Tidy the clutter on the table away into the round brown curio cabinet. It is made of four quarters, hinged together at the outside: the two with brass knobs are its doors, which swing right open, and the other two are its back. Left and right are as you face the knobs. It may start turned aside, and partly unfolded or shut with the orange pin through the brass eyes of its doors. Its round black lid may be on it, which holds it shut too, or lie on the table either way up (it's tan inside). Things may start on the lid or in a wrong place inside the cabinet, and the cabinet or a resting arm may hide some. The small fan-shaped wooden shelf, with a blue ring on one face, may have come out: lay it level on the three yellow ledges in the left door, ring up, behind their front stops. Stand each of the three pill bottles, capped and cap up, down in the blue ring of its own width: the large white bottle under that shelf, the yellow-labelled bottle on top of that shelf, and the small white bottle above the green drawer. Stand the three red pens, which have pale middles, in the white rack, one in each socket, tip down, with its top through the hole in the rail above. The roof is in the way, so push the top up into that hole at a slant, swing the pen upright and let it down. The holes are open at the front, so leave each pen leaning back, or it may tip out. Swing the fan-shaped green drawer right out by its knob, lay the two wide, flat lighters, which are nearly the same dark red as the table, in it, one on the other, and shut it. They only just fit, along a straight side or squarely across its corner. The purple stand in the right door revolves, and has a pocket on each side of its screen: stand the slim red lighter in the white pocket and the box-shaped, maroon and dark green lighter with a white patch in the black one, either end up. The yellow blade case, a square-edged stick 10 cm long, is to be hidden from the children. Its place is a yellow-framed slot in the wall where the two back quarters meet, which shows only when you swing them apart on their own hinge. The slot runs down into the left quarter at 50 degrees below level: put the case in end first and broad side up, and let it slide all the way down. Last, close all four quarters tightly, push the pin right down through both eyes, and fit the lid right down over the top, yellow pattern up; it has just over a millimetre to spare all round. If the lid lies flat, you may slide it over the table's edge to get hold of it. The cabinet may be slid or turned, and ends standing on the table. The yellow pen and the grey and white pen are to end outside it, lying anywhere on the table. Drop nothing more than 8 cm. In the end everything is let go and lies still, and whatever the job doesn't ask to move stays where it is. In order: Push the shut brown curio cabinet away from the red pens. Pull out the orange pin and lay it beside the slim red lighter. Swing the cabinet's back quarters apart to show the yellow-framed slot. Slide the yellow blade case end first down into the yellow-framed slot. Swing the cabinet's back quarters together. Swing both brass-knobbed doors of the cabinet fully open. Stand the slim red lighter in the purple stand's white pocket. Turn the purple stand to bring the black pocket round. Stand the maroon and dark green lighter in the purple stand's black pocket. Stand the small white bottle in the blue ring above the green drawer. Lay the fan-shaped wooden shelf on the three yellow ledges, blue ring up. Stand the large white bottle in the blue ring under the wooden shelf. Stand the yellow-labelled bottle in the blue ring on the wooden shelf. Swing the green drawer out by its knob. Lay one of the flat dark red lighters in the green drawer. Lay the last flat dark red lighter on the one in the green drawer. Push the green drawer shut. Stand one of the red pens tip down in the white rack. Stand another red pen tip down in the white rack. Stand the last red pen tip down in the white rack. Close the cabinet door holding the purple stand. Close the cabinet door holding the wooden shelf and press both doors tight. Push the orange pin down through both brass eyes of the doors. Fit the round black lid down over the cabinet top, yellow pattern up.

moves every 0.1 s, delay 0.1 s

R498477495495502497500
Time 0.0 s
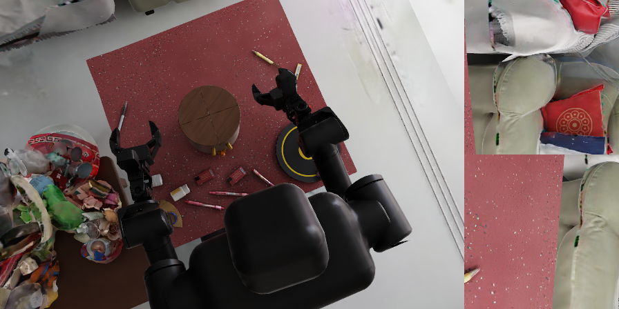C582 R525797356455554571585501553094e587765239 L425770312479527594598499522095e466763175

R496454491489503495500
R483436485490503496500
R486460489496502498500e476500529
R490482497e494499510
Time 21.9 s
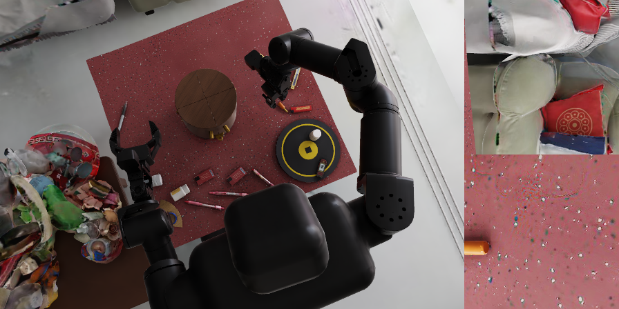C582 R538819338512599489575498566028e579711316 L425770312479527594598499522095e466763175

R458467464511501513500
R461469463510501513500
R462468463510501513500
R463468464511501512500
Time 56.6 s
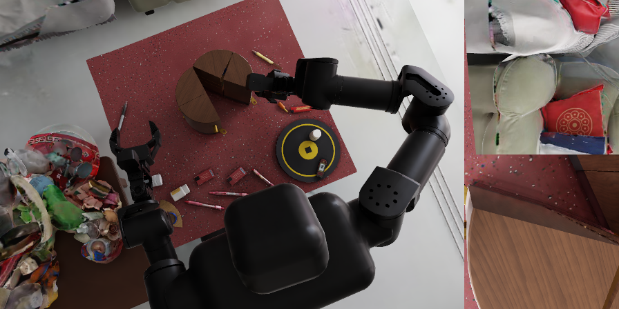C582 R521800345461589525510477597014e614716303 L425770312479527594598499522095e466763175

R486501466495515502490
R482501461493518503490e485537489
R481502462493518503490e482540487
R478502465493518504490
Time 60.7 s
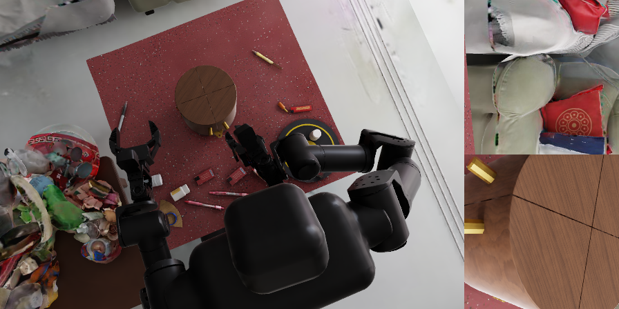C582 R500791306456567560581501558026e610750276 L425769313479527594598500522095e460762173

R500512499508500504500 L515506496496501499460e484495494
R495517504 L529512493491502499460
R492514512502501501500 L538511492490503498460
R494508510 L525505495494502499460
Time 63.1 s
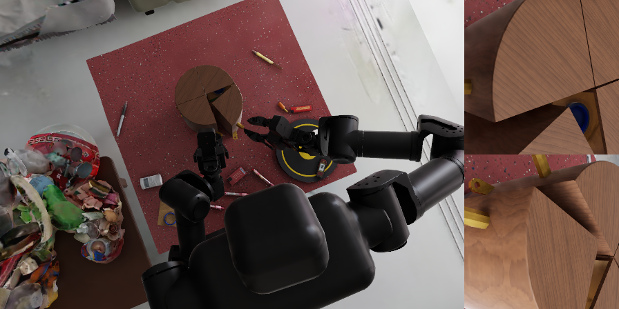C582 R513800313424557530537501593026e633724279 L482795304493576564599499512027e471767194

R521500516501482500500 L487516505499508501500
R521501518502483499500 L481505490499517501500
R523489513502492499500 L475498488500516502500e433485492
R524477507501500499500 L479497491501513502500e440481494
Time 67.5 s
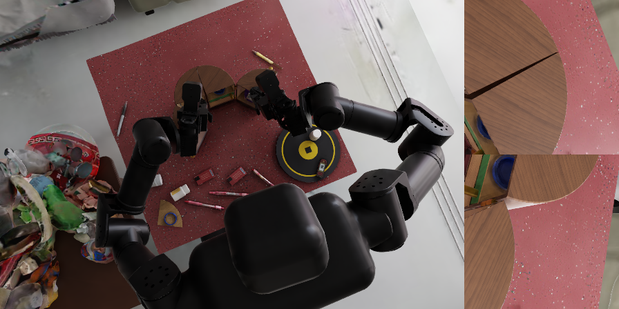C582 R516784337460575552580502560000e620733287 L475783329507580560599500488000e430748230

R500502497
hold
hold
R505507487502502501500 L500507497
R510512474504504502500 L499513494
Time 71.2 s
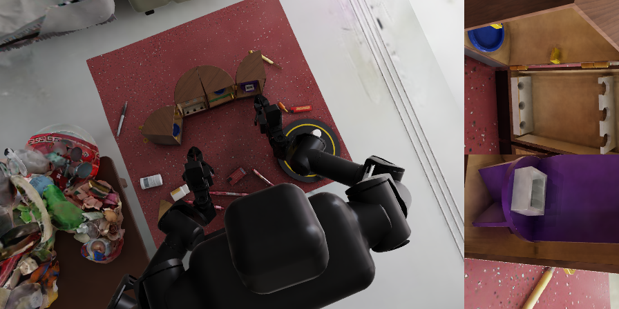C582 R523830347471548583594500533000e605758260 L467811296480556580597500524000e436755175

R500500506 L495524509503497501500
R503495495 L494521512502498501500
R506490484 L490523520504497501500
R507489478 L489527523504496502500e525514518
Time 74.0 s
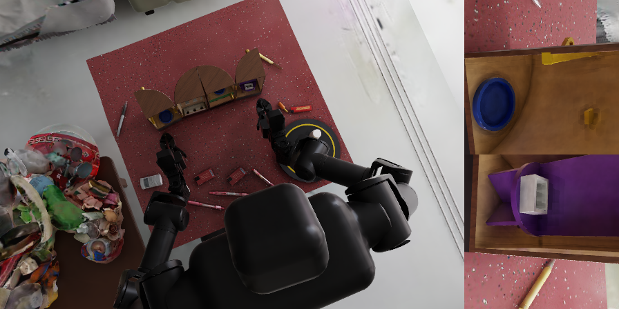C582 R525826342471548583594500533000e610756259 L440826310472548584595499532000e439758183

hold
R506499500498495495540 L502486496500507501500
R512499499495489491540 L505474492500516501500
R514494501494486490534 L506467490501520501500
R512493501493486490515 L507466489501519500500
R511493501493486490500 L508467489500519500500
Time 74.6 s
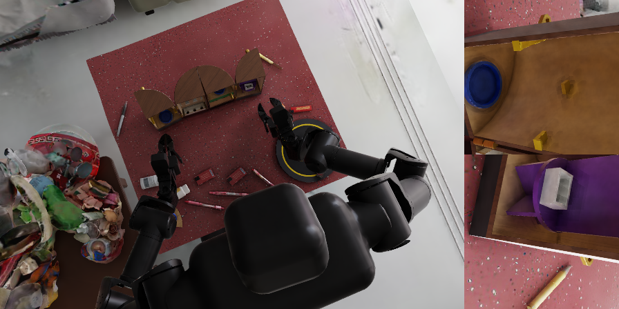C582 R530827341467558574588491547037e618749264 L442817307491547588599500511000e428751178

R511492501494486490500 L508467490500520500500
R511493501494486490500 L507467490500520501500
R511494500493486490500 L506467490501519501500
R511494500494486490500 L507467489501519500500
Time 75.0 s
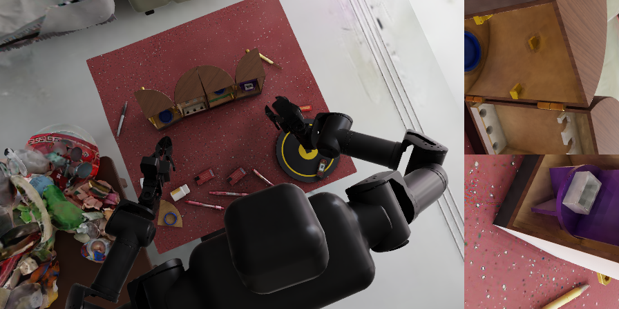C582 R536827340463571560574484565040e625739273 L445804303516547587598500482000e415737175

R512494501494486490500 L507467489500520500500
R512495500493486490500 L506467490500520501500
R512494501493486490500 L506465491501519501500e485470501
R511494501494486490500 L506466491501519501500e487473502
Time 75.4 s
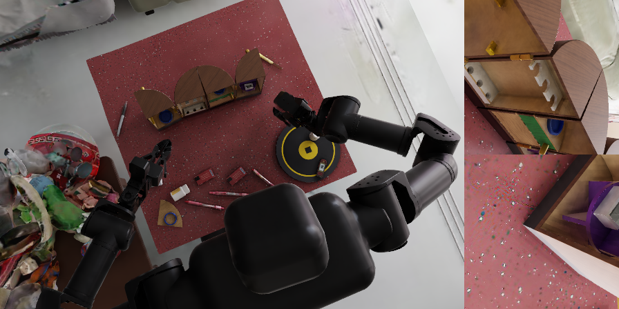C582 R543826339465583544556481580040e627732280 L449791298540548578589499455000e406723175

R512494501494486489500 L506467490501519500500
R512495501494486489500 L505467490501519500500
R511494502494487490500 L505467491501518501500
R506496501496492494500 L501479496501511501500
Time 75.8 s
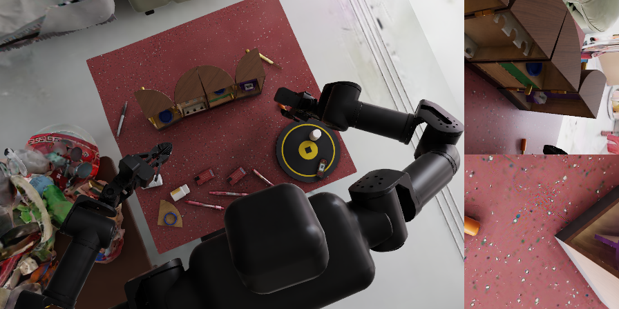C582 R549825338472591529536482592040e626727286 L452778293560547564573499432000e401713177

R506496501496491494500 L499491501501503501500
R511497498494488491500
R514495502494487490500
R514496501494486489500
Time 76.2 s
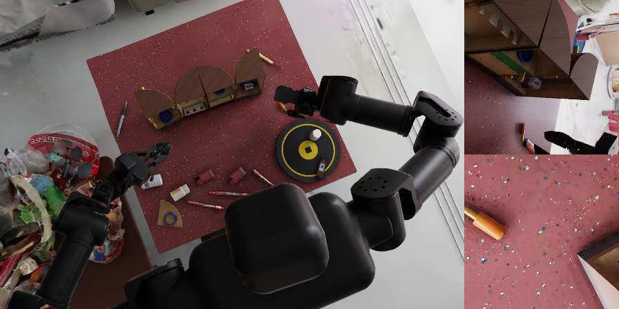C582 R553824338479596518519486597040e624724290 L452774293563547561569500428000e400710177

R508497501497492493500
R505498500497493495500
R507498498495491494500
R507497501496491494500
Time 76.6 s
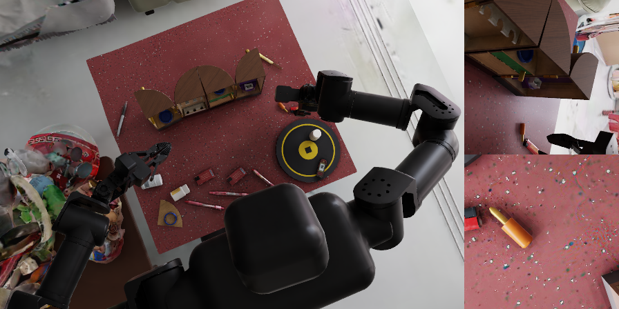C582 R558824337489599509505491600040e622721294 L452774293563547561569500428000e400710177

R501498501498495497500
R501499500498496497500
R503499499497494496500
R505498500496493495500
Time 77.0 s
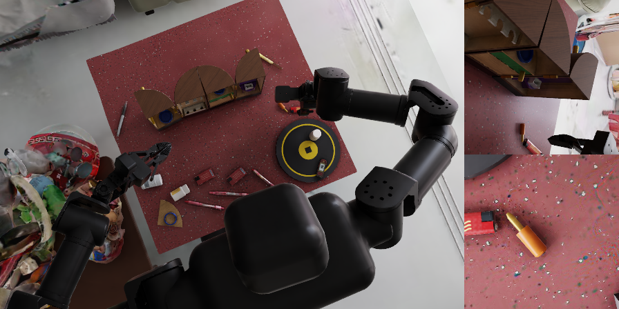C582 R561823337495600504496495600040e621719297 L452774293563547561569500428000e400710177

R505498500496493495500
R502498501498495497500
hold
R498499500
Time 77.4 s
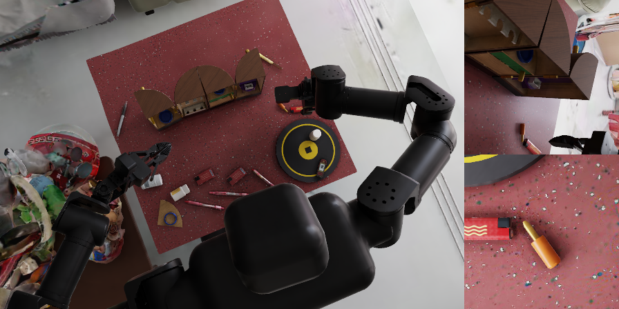C582 R563823337500600500488500599040e619718298 L452774293563547561569500428000e400710177

R498499500
R498499500
R497499500
R498499500
R498499500
R498499500
R498499500
R498499500
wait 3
R497514499
R495528499
R499533497
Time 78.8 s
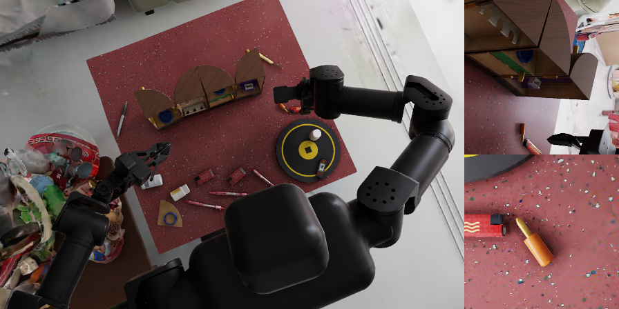C582 R561826338500600501487499599040e618719299 L452774293563547561569500428000e400710177

R502530498
R502521499
R502515498
R502508500500501500466
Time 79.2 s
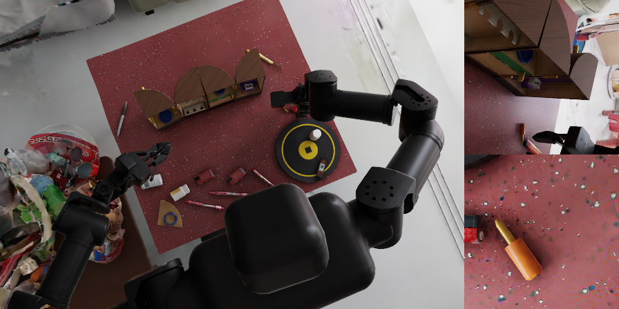C582 R561836337500600500487500599040e614724299 L452774293563547561569500428000e400710177

R502504499500501500466
R502501500500501500475
R502502498500500499488
R502502498500500499488
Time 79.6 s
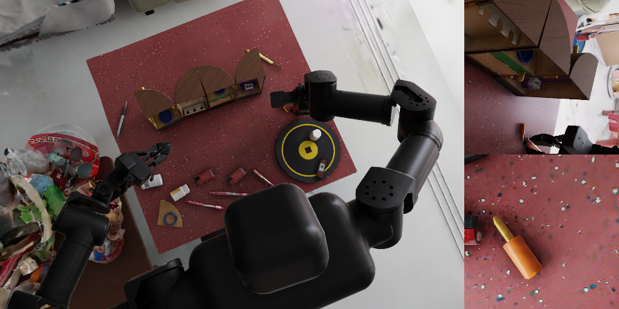C582 R561837337500600500488500599019e614725299 L452774293563547561569500428000e400710177

R502502498500500499488
R501478498500501501490
R500455499501502502490
R491459505506506508490
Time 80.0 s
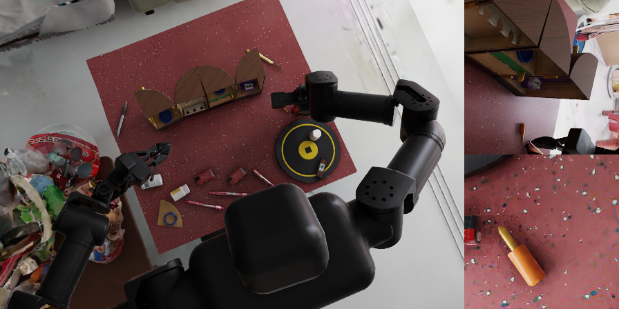C582 R561831336500600500489500599019e616723298 L452774293563547561569500428000e400710177

R483476505509509512490
R486490500508511513490
R485492502509511513490
R486493502509511513490
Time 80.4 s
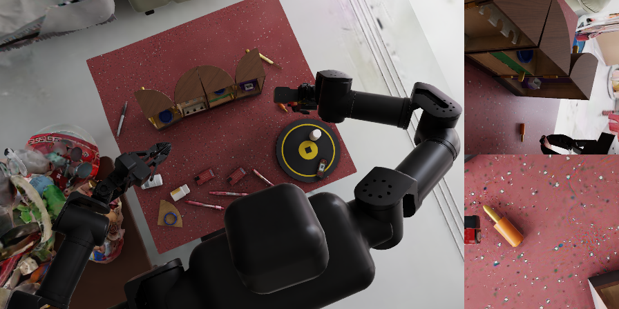C582 R555822338484598513502487599019e623720294 L452774293563547561569500428000e400710177

R485493501508511514490
R487493502508511513490
R487493502509511513490
R487493501509510513490
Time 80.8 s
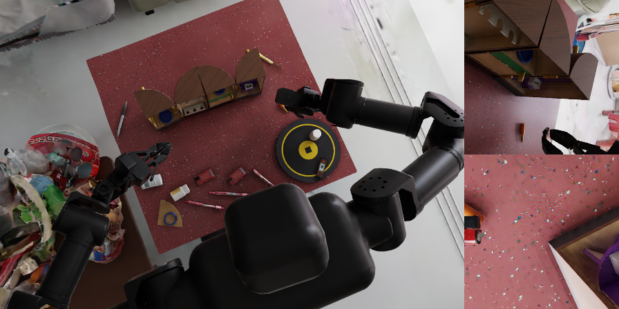C582 R548818340468590530521476595019e629720288 L452774293563547561569500428000e400710177

R488494500508510513490
R488494501508511513490e507509483
R488495501508511513490e505512483
R486495500508511513490
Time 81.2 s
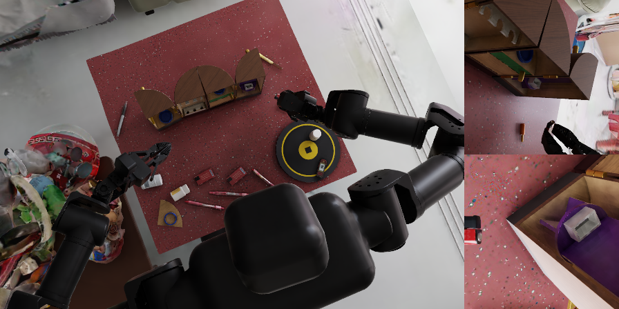C582 R542815341457577547540470586019e632722282 L452774293563547561569500428000e400710177

R487495500508511513490
R487495500508511513490
R488496501508511513490
R487496501508511513490
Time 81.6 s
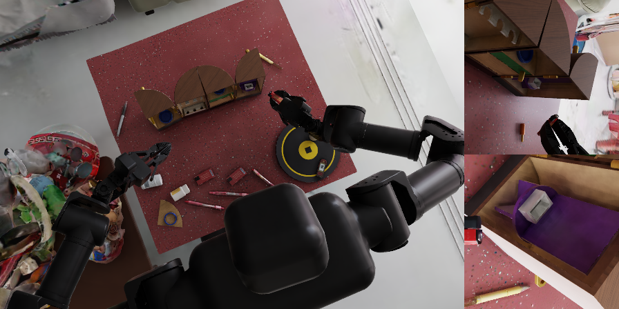C582 R535811342452561563559470575019e632729277 L452774293563547561569500428000e400710177

R488496502509511512490
R488496502509511513490
R488497501508511513490
R488498500508511512490
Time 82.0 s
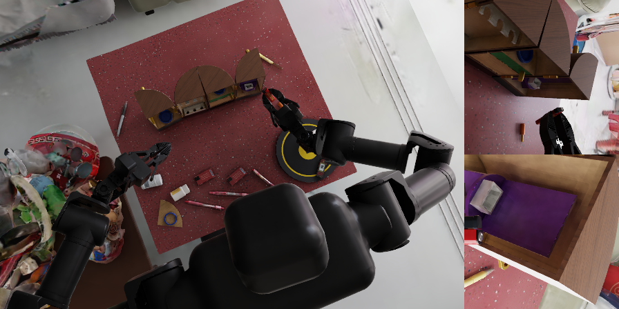C582 R529807344452542577575474561019e627739271 L452774293563547561569500428000e400710177

R488497500508511513490
R488497500508511513490
R489498501508511512490
R494501500504506507490
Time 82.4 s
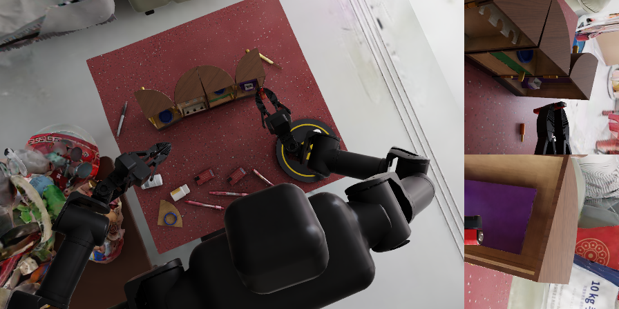C582 R523804345459522588588483545019e618750264 L452774293563547561569500428000e400710177

R495502501503505506490
R495498502505507507490
R492497501505507508490
R497499503503504504490
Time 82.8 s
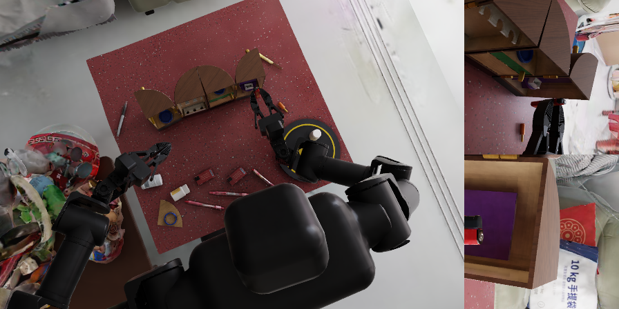C582 R519803344464512593593491537019e609756260 L452774293563547561569500428000e400710177

R499500504503504503490
R498498504504505504490
R495498502504505505490
R496497503504505505490
